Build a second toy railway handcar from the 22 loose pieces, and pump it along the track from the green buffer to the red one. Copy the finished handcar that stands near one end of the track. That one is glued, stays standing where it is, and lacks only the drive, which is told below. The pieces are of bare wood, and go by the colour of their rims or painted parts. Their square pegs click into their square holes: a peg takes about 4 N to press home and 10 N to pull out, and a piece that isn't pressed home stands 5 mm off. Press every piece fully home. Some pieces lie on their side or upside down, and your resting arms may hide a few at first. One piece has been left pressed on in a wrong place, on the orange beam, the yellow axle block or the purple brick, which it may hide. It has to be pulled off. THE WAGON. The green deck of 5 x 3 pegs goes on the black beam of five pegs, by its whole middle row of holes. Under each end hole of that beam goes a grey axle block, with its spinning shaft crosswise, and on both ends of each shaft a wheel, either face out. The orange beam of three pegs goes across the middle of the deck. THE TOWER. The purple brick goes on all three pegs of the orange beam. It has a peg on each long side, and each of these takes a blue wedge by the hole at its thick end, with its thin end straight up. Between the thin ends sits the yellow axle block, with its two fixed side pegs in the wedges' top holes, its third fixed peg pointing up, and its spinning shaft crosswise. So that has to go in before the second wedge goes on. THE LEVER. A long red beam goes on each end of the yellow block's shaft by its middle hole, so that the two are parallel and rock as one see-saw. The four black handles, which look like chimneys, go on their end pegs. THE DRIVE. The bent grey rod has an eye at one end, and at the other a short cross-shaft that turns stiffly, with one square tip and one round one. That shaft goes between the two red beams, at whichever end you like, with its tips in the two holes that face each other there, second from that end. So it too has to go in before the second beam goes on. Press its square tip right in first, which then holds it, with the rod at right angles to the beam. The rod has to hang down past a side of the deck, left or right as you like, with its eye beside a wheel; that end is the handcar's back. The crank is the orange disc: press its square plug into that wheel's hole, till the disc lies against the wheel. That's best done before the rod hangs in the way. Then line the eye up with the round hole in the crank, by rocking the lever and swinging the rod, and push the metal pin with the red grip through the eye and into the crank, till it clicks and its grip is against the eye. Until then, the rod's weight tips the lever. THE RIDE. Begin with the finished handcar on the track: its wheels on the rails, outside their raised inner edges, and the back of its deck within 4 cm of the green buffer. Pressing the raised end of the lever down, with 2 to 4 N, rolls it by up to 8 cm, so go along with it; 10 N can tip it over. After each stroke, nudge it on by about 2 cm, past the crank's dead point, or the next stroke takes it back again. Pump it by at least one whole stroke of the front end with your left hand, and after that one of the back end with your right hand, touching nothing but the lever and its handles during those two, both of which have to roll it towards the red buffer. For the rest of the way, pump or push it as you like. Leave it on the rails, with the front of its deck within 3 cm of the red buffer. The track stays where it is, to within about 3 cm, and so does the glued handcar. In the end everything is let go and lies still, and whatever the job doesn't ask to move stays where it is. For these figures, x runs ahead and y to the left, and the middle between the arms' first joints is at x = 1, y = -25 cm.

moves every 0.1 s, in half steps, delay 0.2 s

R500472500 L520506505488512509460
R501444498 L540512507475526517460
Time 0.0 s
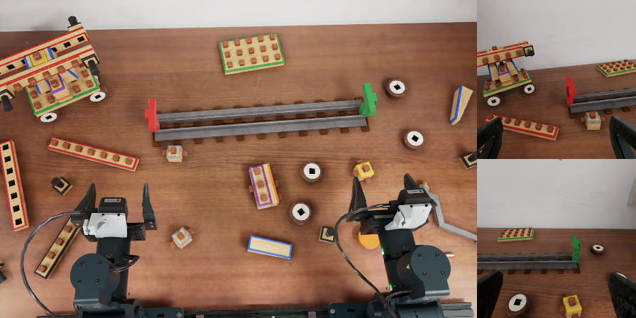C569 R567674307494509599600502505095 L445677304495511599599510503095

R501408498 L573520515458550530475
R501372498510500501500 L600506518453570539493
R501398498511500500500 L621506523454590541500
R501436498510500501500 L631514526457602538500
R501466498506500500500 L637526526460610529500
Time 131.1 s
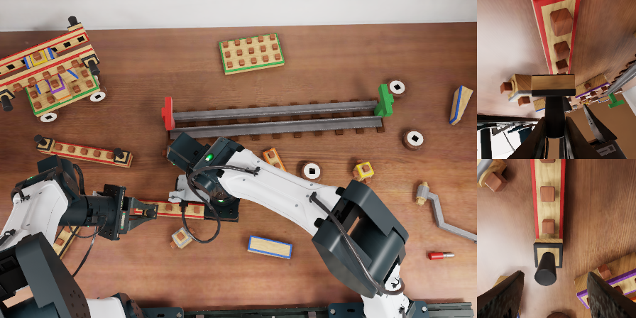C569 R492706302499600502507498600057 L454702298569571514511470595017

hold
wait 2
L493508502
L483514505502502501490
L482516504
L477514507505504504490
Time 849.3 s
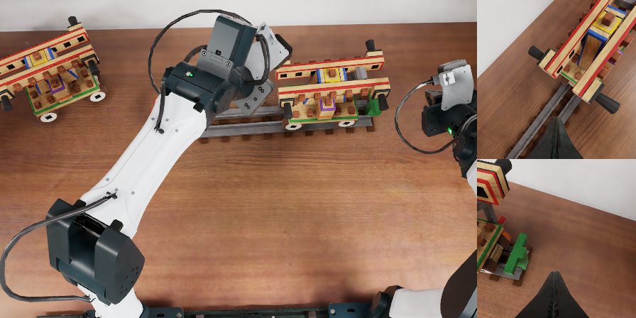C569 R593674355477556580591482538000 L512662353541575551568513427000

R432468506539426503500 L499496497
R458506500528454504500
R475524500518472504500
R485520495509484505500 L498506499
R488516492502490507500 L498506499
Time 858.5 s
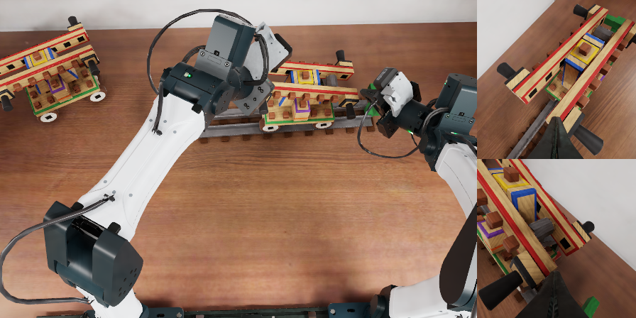C569 R565678355441540570565471571000 L511661352542575552567513427000

R499558491490498503500
R494562487485500505500
R488556485485500505500
R484552486486500504500
R479552486486500504500
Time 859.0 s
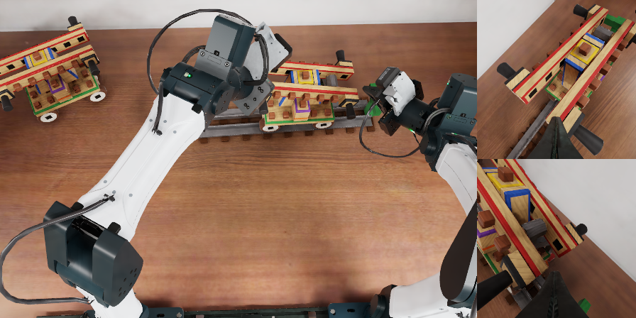C569 R566677357441537572564467569000 L511661352542575552567513427000

R477548486486500504500
R473546486483500505500
R470542488483502505500
R472538488486502504500
R479538486486502504500
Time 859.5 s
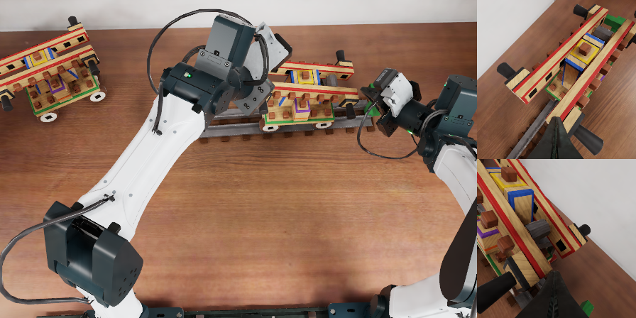C569 R564678356440537571564468570000 L511661352542575552567513427000

R485536488489502502500
R488536487489502502500
R488536487489502502500
R488536487489502502500
R488536487489502500500
R487532489489502500500
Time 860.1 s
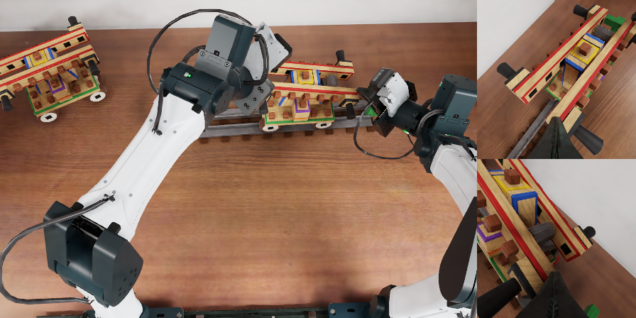C569 R563679356440538571564469570000 L511661352542575552567513427000

R488524492491500501500
R491516495495500502500
R498508499
R502504501
R503500503
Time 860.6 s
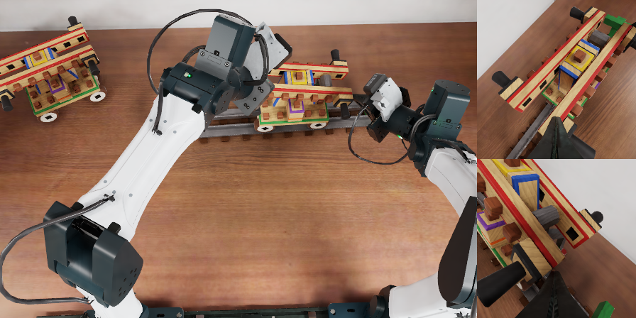C569 R561683354441540570565473571000 L511661352542575552567513427000

R503500503
R503500503
hold
hold
hold
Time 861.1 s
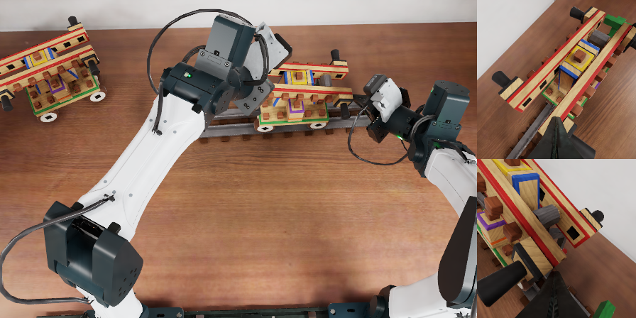C569 R561683354441540570565473571000 L511661352542575552567513427000

hold
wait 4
R512498502 L498510499
R523498502 L495518496
R525498502 L494524494
R528494504 L494518494
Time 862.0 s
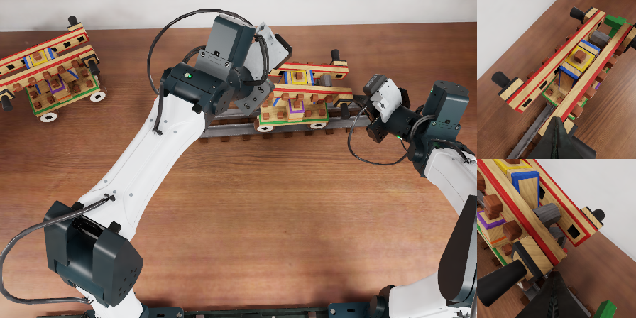C569 R561684354441541570566474571000 L512663352542575552567513427000

R519488507 L494508498
R510482508505496498500 L494502498
R506480506505496498500 L493502495
R506480506507496498500 L492504493499500502500
R504480506507496498500 L484504490
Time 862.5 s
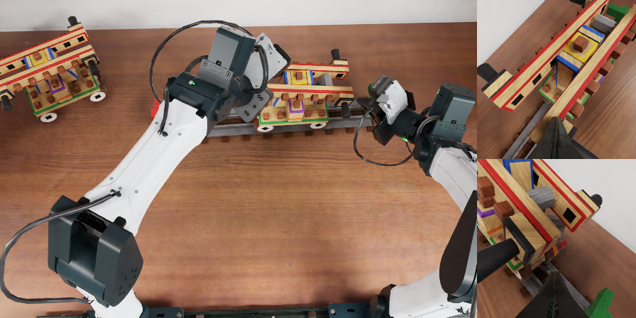C569 R565685354441542569566476571000 L512669352541575551567512427000

R504480506507496498500 L476508490
R504484506 L470512489
R503490503 L468512489
R502496501 L470512488
L470512488
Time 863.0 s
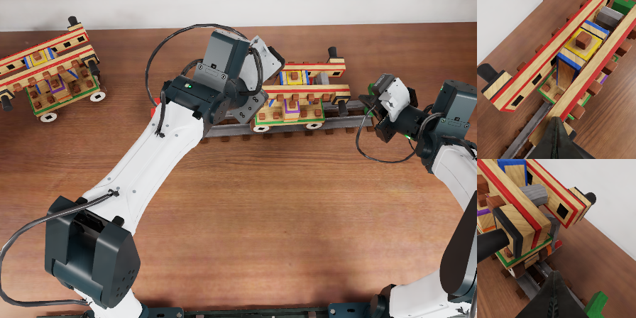C569 R565683355441541569565473571000 L508671352540576551569512428000

L469512487
L469512487
L470512488
L471510486
L473510486
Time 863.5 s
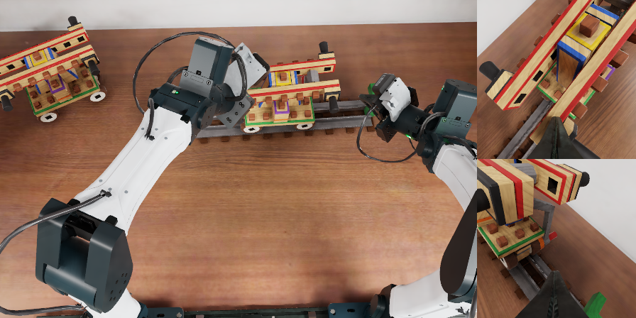C569 R565683355440541569564473572000 L502676352539577551569512429000

L471508486500506500500
L473508486
L475506487
L481504487
L479504486
